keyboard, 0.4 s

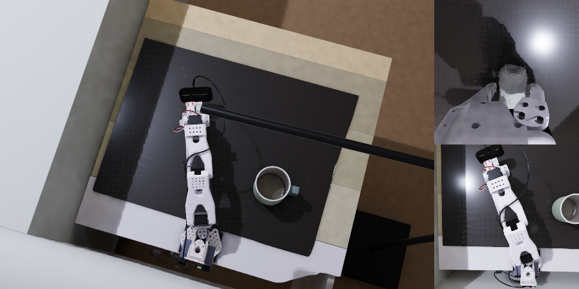R -62 1566 405, -1 97 22, -100 0 -7, 41. Camera 1582, 0 98 21, 100 0 0

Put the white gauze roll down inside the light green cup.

> d5 r10 s14 i11 e1 j1 z17
